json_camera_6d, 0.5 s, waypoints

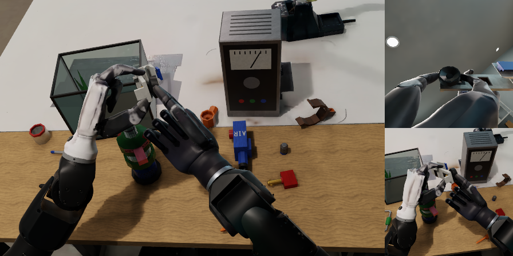R -56 -61 607, -49 -81 -32, -19 -26 95, 33, tips -19 73 181, -21 131 190, -26 87 129, -44 91 126, -64 96 121. L -77 -68 643, 96 -29 -4, -29 -91 -31, 30, tips 10 94 158, 9 155 163, 19 114 109, 37 109 105, 54 114 103. Camera 710, -14 -63 -76
{"right": {"position": [-0.056, -0.061, 0.607], "rotation": [0.852, -0.523, 0.022, -0.186, -0.264, 0.946], "gripper": 0.033, "thumb": [-0.019, 0.073, 0.181], "index": [-0.021, 0.131, 0.190], "middle": [-0.026, 0.087, 0.129], "ring": [-0.044, 0.091, 0.126], "little": [-0.064, 0.096, 0.121]}, "left": {"position": [-0.077, -0.068, 0.643], "rotation": [-0.053, -0.303, 0.951, -0.287, -0.908, -0.305], "gripper": 0.030, "thumb": [0.010, 0.094, 0.158], "index": [0.009, 0.155, 0.163], "middle": [0.019, 0.114, 0.109], "ring": [0.037, 0.109, 0.105], "little": [0.054, 0.114, 0.103]}}

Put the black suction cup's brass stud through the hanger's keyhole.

{"right": {"position": [-0.060, -0.063, 0.621], "rotation": [0.850, -0.526, 0.022, -0.186, -0.262, 0.947], "gripper": 0.000, "thumb": [-0.019, 0.073, 0.181], "index": [-0.021, 0.131, 0.190], "middle": [-0.026, 0.087, 0.129], "ring": [-0.044, 0.091, 0.126], "little": [-0.064, 0.096, 0.121]}, "left": {"position": [-0.078, -0.068, 0.643], "rotation": [-0.053, -0.303, 0.952, -0.285, -0.909, -0.305], "gripper": 0.000, "thumb": [0.010, 0.094, 0.158], "index": [0.009, 0.155, 0.163], "middle": [0.019, 0.114, 0.109], "ring": [0.036, 0.109, 0.105], "little": [0.054, 0.114, 0.103]}}
